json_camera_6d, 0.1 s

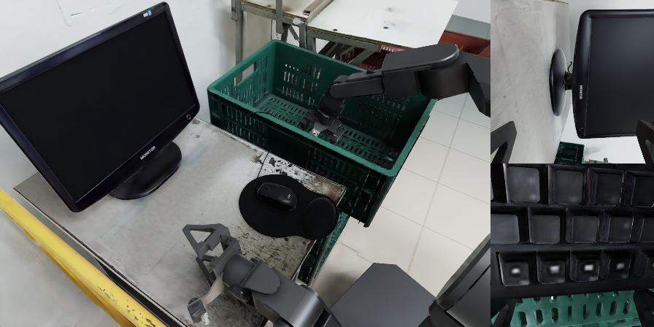R 258 -95 1139, -12 57 81, -81 -52 25, 94. L -96 159 614, -80 -32 51, -14 -73 -67, 99. Camera 677, 0 -67 -75
{"right": {"position": [0.258, -0.095, 1.139], "rotation": [-0.570, 0.630, -0.528, -0.813, -0.524, 0.254], "gripper": 0.094}, "left": {"position": [-0.096, 0.159, 0.614], "rotation": [-0.591, 0.602, -0.537, -0.136, -0.730, -0.670], "gripper": 0.099}}

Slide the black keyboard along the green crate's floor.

{"right": {"position": [0.237, -0.072, 1.121], "rotation": [-0.543, 0.617, -0.570, -0.828, -0.506, 0.241], "gripper": 0.094}, "left": {"position": [-0.096, 0.159, 0.615], "rotation": [-0.591, 0.603, -0.536, -0.136, -0.730, -0.670], "gripper": 0.100}}
